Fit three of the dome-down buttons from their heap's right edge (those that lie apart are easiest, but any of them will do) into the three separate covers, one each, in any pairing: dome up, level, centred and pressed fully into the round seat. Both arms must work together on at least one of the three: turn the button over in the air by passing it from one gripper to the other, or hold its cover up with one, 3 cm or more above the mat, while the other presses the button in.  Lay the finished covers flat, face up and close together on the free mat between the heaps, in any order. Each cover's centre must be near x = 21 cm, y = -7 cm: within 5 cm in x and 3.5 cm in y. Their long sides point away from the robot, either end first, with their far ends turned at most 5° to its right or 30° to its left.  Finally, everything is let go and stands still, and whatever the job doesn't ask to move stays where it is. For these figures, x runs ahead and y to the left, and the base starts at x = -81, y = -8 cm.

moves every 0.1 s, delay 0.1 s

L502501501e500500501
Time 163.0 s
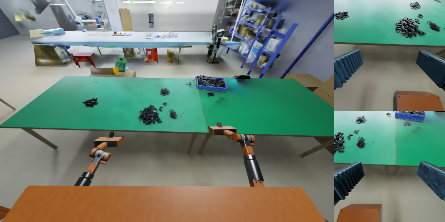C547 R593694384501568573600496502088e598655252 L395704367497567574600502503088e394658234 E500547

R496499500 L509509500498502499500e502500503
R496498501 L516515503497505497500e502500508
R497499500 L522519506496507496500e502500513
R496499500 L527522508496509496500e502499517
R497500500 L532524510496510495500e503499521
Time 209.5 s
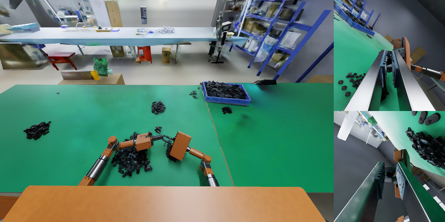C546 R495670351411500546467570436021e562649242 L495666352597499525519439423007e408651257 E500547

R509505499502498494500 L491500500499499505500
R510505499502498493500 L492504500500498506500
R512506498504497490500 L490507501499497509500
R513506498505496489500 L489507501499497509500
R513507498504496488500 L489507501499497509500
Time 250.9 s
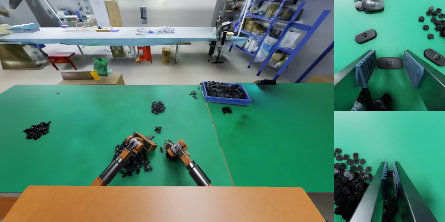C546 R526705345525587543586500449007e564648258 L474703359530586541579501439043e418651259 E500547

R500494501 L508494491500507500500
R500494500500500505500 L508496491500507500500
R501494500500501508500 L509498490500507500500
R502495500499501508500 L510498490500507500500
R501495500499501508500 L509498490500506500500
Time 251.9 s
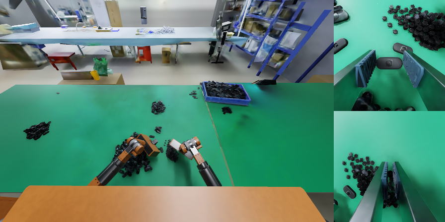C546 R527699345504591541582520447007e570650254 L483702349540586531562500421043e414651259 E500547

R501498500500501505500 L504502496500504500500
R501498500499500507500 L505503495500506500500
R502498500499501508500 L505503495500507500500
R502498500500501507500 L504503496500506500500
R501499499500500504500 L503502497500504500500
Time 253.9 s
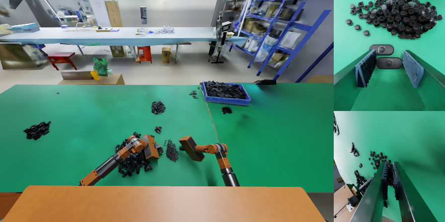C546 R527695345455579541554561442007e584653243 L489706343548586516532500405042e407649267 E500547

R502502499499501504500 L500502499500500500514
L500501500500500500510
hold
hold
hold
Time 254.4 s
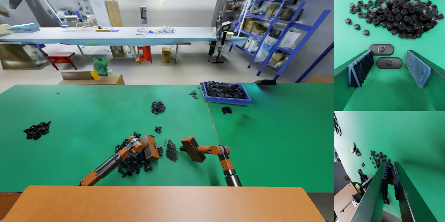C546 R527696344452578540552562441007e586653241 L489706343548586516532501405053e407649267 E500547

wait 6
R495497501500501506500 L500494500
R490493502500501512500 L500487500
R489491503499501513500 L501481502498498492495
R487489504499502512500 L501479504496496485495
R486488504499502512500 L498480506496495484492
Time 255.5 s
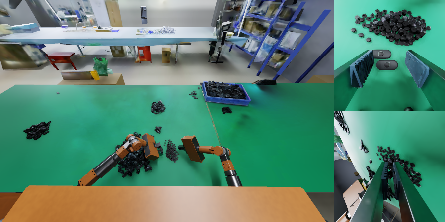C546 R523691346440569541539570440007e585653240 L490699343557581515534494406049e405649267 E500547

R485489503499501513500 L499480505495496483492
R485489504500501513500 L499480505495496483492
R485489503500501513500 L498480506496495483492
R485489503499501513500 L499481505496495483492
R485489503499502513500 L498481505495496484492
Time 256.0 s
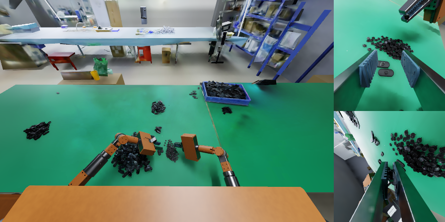C546 R514685348426553542520576438007e582653239 L490687346579560515536475410034e399649264 E500547

R485488504499502513500 L499481506495496484492
R485489503499501513500 L499481506495496483492
R484488504499501513500 L499481505495496483492
R484488504499501513500 L499482506495495483494
R484488504500501513500 L500482506496495483500
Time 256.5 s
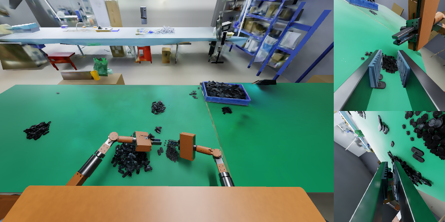C546 R506678349416534543499578437007e576652239 L490677348593534517531456416021e398650261 E500547

R485489503500502513500 L501481506496496483500
R484488503499502513500 L501481505495496483500
R483488503499501513500 L501482505495495483500
R485489503499501513500 L502485505495496484500
R487491503499501513500 L502487504496497485500
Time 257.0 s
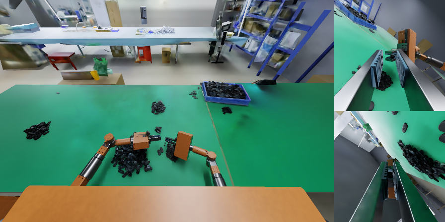C546 R498672351412513545479574436007e568651240 L490667351597505522521441422020e403651259 E500547

R491494502499501512500 L503494502498498492500
R495497501499501510500 L504501500
R497499501500501508500 L503501500
R498500501500501504500
hold
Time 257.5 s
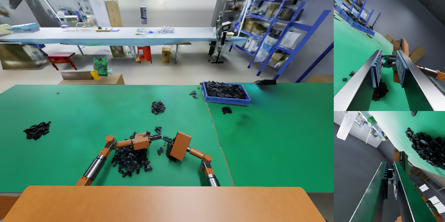C546 R495670352411500546466569436007e564649242 L491665351597498524518439423020e407651258 E500547

hold
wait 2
L501502500500500500495
L503502499500500500495
L504502499
L504502499
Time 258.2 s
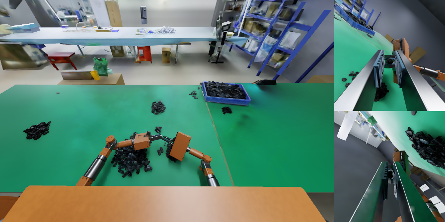C546 R495670352411499546466569436007e564649242 L492666351597498524518439423016e407651258 E500547

L502501500
L502501500
L503502499
L504502499
L504502500
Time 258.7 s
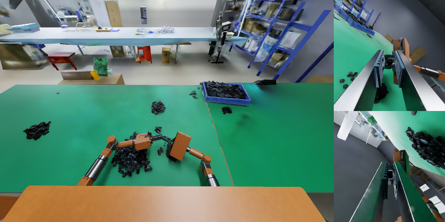C547 R496673349412499548465569437007e563652238 L495670348597498523517439423016e408654256 E500547

L502501500
hold
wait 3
L500501500500500500495
L500501500500500500495
L501500500500500500494
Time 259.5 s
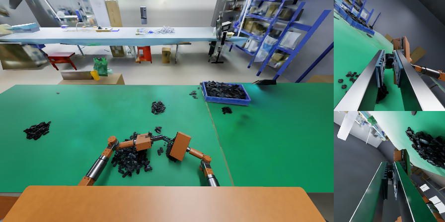C547 R496673349412499548465569437007e563652238 L495670348597498523517438423012e409654256 E500547

L500500500500500500495
L500501499500500500495
L500501500500500500495
L500500500500500500495
L500500500500500500495
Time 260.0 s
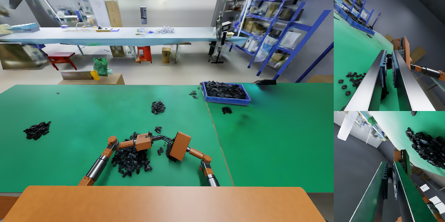C547 R496674349412500548465569436007e563652238 L495670348597498523517439423007e409654256 E500547

L500501500500500500506
hold
hold
hold
R500500500500500500514
R500500500500500500510
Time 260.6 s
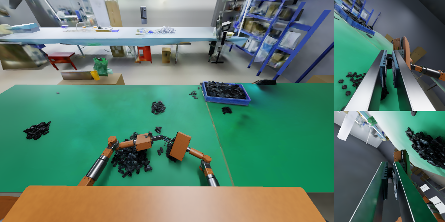C547 R496674349412500548465569437013e563652238 L495670348597498523517439423007e409654256 E500547

hold
hold
hold
hold
hold
R505502500502499498523 L495500501499499503500
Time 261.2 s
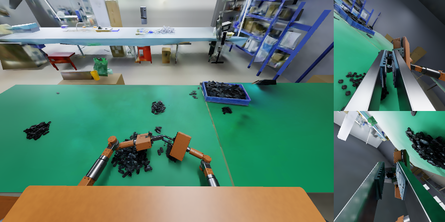C547 R496674349412500548465569437018e564653238 L495670348597498523517439423007e408654256 E500547

R509503499504499496523 L489500502499498506500
R512502500508498491515 L487503502499497509500
R513501501510497488500 L488507503499496511500
R509501501507498492500 L493505502500498507500
R508499501507498491500 L493506502499498506500
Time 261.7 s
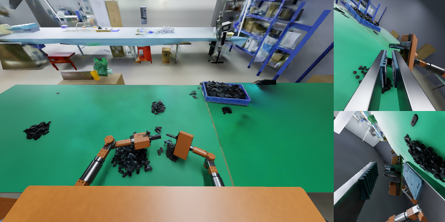C547 R501674349411506545477580444041e568654239 L491671350595512527529441425007e404655253 E500547

R511499501510497488500 L491509504499497510500
R509499501507498492500 L494506502500498507500
R509499501507498492500 L494506502499498507500
R510498501510497489500 L491509504498497510500
R508499501507497492500 L494505503500498507500
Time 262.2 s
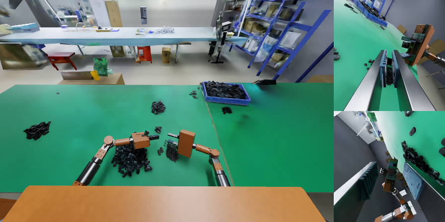C547 R506673349411516542496590457041e574655240 L486676352590528532542445428007e402655252 E500547

R509498502507497491500 L495506503500498507500
R511498502510497488500 L492510504499497510500
R508498501508498492500 L495506503499498506500
R507498501507498492500 L495506503499498506500
R510498501510497489500 L492510504499496510500
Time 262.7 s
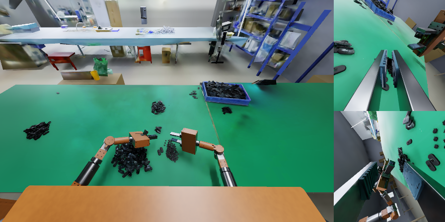C547 R510672350412525541513594470041e580656241 L483679354584541535553450431007e401655251 E500547

R508498501507498492500 L495506502500497507500
R508498501507498491500 L496506502499498507500
R510497501510497488500 L493510504499497510500
R508497501507498492500 L496506504500498506500
R508498501507498492500 L496507503499498506500
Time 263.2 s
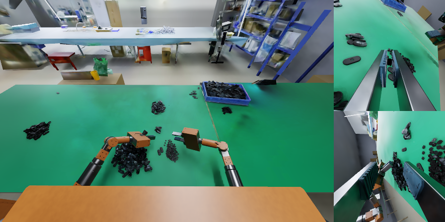C546 R514667354415534540531594485041e586653246 L478681358575553540564459435007e404652253 E500547

R510498501510497489500 L493511504498497510500
R507497501507498492500 L496507503499498507500
R507497500507498492500 L497506504500498507500
R509497501510497489500 L494510505499497510500
R508498501507498491500 L497506503499498506500
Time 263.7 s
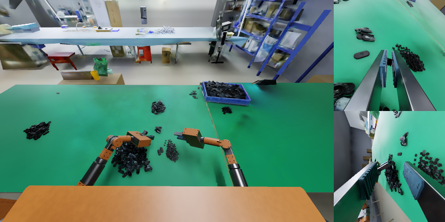C546 R518666354420542543548588502041e591653247 L475686360562566542574469440007e408652254 E500547

R507498500507498491500 L496507504499498506500
R509497501510497489500 L493511505499497510500
R507497501507497492500 L497507503500497507500
R507497500507497492500 L498507503499497506500
R509497501509497489500 L495510505498497509500
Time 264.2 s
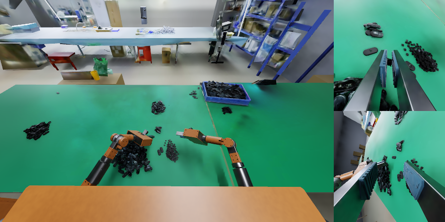C546 R522664354425549545561578516041e595653249 L472690362551574544580478444007e412652256 E500547

R507498501507498491500 L497507504499498507500
R506497500507498493500 L497506504500498506500
R507497500508498492500 L496508504499498507500
R508498500507498491500 L497508504499498507500
R504499500504498495500 L498505503500499504500
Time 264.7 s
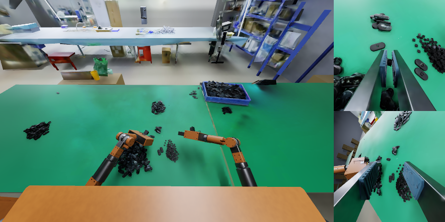C546 R525663354432554549572564528041e599652249 L469694364538581544585489448007e417651258 E500547

R504499500505498495500 L499505502500499504500
R505499500506499493500 L498506503499498506500
R505498500506499493500 L499505503499498506500
R504498500505498494500 L499504503500498505500
R503500500503499496500 L499504502500499503500
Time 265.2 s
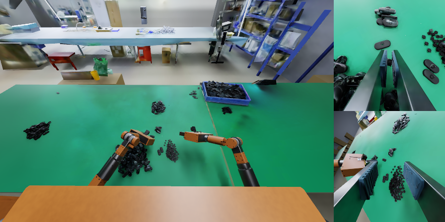C546 R528662354436557553577553536041e602652249 L468696366529585545587496451007e420650260 E500547

R502499501504499496500 L500504502499499502500
R502499500505498494500 L499504503499499503500
R503499500506498493500 L500503503
R503499500506498494500 L500503503500499502500
R502500499503499496500 L500502502
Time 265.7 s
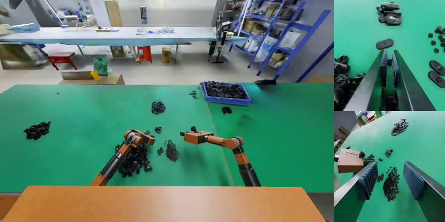C546 R529661355441558556580541543041e604652249 L467698367524586544588500452007e422650262 E500547

R501500500504499495500 L501501502
R501499500507498492500 L501502503
R502499499508497491500 L501503503
R501499499505498494500 L501502502
R501500499505498494500 L501501502
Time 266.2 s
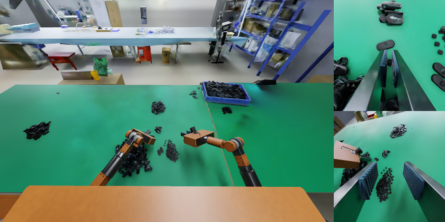C547 R531664351447559561584527547041e605655245 L469702365524586544587500451007e423652261 E500547

R501499500508498491500 L501502503
R501499500508498491500 L501502503
R501499499507497491500 L501502503
R502500499508497490500 L501502503
R501500499508498491500 L501502502
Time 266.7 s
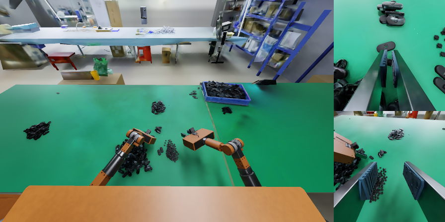C547 R532663351454558567584505554041e606655244 L470703367524586544587500451007e423652262 E500547

R500500499504499496500
hold
hold
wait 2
L501502504
L502504507
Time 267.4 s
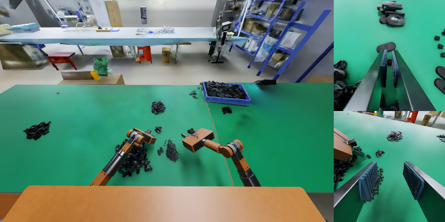C547 R532663351456558569584500554041e607655244 L470704368524586544587500451007e423652263 E500547

L502504507
L502504506
L502504506
L501503505
L501502504
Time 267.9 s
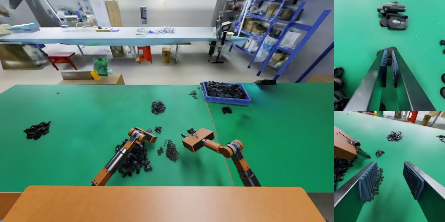C547 R532663351456558569584500554041e607655243 L471705371524586544587500451007e424651266 E500547

L501503504
L501503504
L501502503
L502502503
L501502503
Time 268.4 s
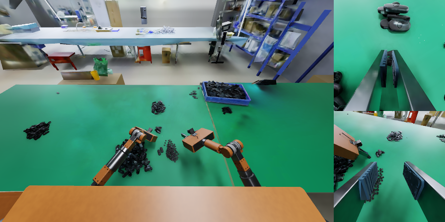C547 R532663351456558569584500554041e607655243 L472707373524586544587500451007e424650267 E500547

L501502503
L501502504
L501502504
L501502503
L501502503
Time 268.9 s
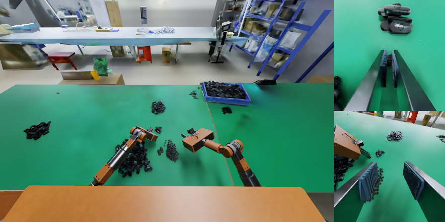C547 R532663351456558569584500554041e607655243 L472707374524586544587500451007e425649269 E500547

L501503502
L500504500
L500504499
hold
hold
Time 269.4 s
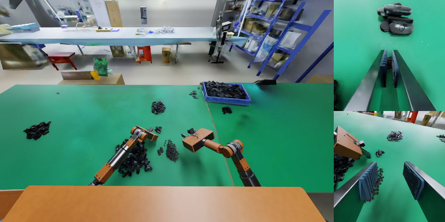C547 R532663351456558569584500554041e607655243 L472708375525586544587500451007e425649270 E500547

hold
hold
L500500500500500501514
hold
L500500500500500500496
L500501500500500500490
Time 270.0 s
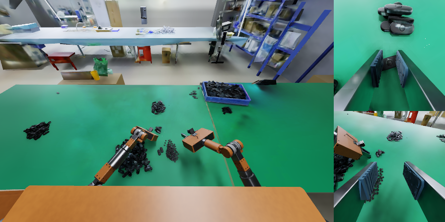C547 R532663351456558569584500554041e607655243 L472708375524586544587501451014e425649269 E500547

hold
hold
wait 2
L500498500
L500497500
L500497500
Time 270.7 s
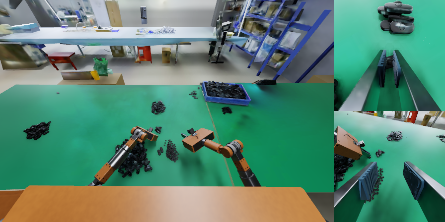C547 R532663351456558569584500554041e607655243 L472708375524586544587501451010e425649269 E500547

L500500500500500500495
L500502500500500500495
L500502500
L500502500
L500502500
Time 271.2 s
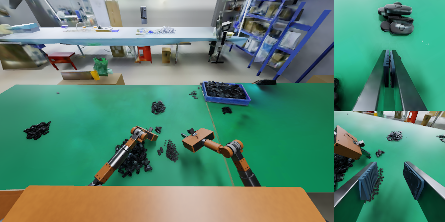C547 R532663351456558569584500554041e607655243 L472708375524587544587501451002e425649270 E500547

L500502500
L500502500
L500502500
L500502500
L500500500
